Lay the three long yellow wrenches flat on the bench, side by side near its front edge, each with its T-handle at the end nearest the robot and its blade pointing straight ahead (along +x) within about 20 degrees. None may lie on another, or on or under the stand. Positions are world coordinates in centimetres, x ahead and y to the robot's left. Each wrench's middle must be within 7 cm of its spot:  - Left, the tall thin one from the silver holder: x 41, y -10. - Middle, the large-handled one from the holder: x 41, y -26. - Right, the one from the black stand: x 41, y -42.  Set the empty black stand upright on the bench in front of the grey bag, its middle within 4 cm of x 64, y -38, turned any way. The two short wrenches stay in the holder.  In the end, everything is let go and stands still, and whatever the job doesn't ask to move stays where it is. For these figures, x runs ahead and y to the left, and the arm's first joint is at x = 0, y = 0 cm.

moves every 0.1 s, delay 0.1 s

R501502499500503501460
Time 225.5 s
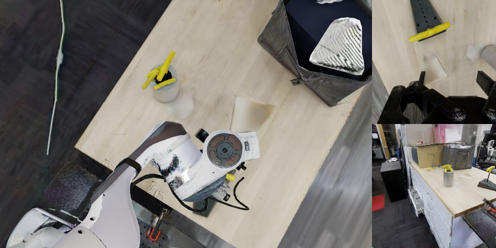C578 R520777289505599514422495562087e430673207

R501504497500505502460
R504509494499513504460
R506513490499520505470
R507517488499525507480
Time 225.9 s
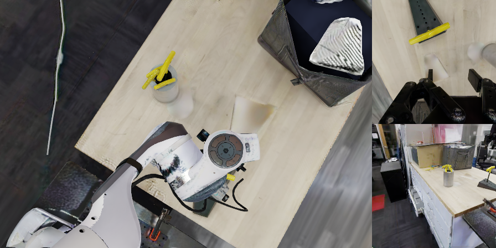C578 R521779288504599513427494569055e431673208

R508518487499527507489
R508519487498528508500
R508519488498529508500
R508519488498530508500
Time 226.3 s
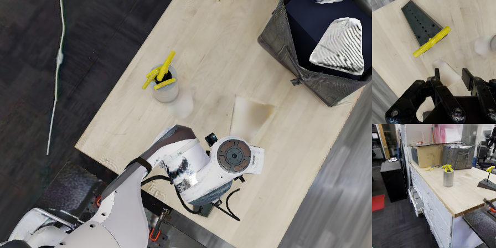C578 R523784284500599510449491585044e433673211

R509518489498530507500
R510517489497530507500
R511517489497530507500
R512517490497530507500
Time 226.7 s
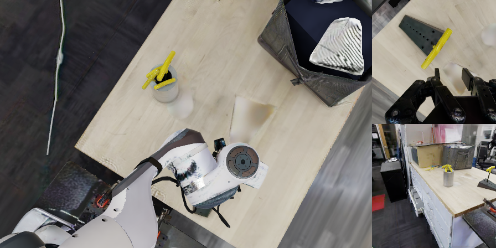C578 R524791279496600508479492598044e437674215

R512516490496529507500
R510511494497521505500
R509510495497520504500
R508508496497519504500
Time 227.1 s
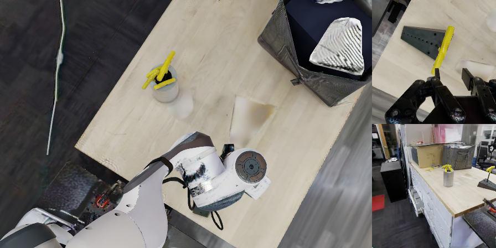C578 R526795276493600506499494600044e439674217

R508508495498518504500
R507505497498514504500
R507504497498513504500
R507504497498513503500
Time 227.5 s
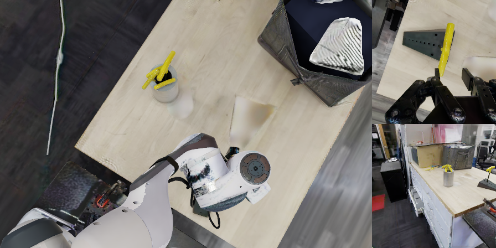C578 R527798274492600505514497599044e441675219

R506504497498513504500
R506504496498513504500
R505503497499511504500
R504502498499509503500
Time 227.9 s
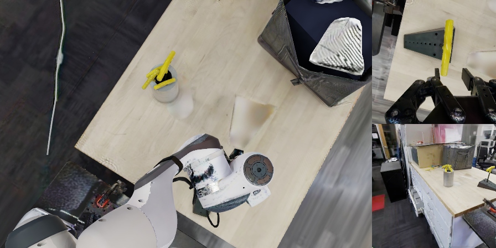C578 R529800273490599504524498597044e443675220

R503500500499506503500
R502498501499504502500
R502497501500503502500
R502497501500503502500
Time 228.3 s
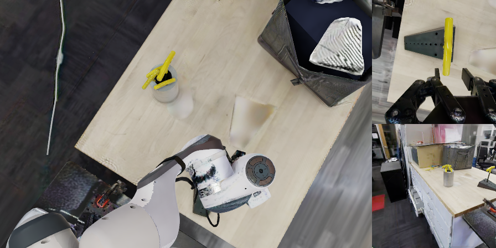C578 R529801272490599504527499596044e444675221

R502497501500503502500
R501498501
hold
hold
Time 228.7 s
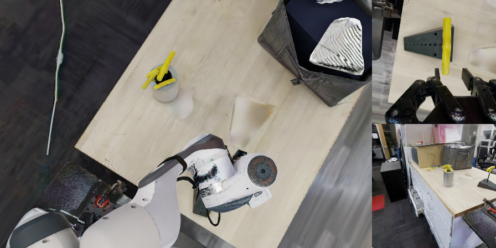C578 R529800273489599504530499595044e444675221

hold
hold
hold
hold
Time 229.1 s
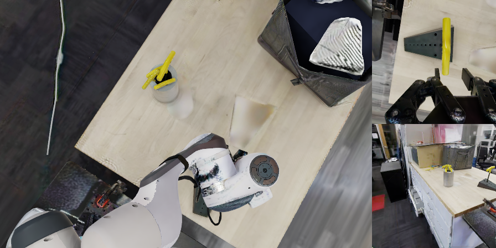C578 R529800273488599504530500595044e445676222

hold
R499503500
R498507500
R497518501
R495528502
R494536503500498499500
R494541504501497498500
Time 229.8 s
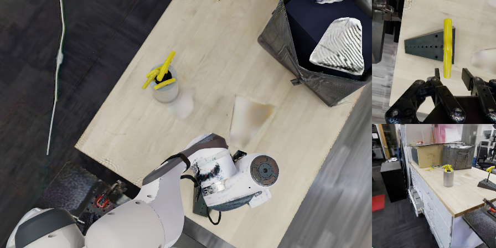C578 R528807272486599503532501595044e447677225

R494538505501497497500
R495533505502497497500
R497523504502497497500
R498515503502497497500
